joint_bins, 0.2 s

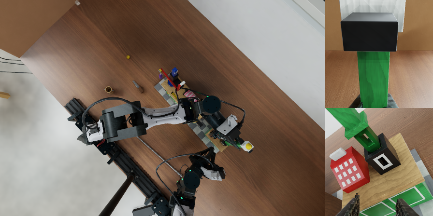R joints 32 82 9 50 30 47, 313 -149 100, 94 1 -34, -19 -81 -55, 29. L joints -32 124 80 45 61 0, 385 -161 228, -5 -100 0, -100 5 0, 14. Camera 236 56 911, 7 8 -99, 72 -69 -1

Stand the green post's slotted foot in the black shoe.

128 128 128 128 128 128 81 128 129 126 130 128 127 36
